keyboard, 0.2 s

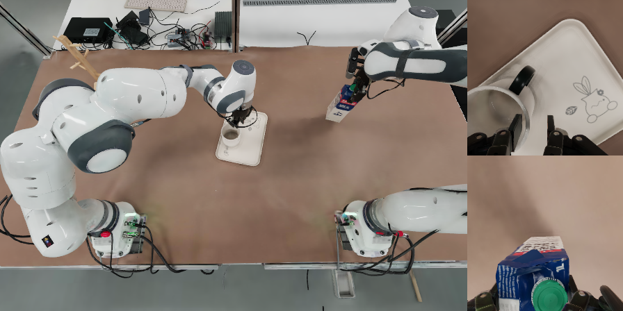R 503 712 546, 1 100 0, 30 -1 95, 69. L 24 832 473, -2 100 0, 76 2 65, 30. Camera 934, -1 94 35, 100 1 0

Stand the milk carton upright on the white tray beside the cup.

R> a28 r1 s6 x39 L> a1 r20 s1
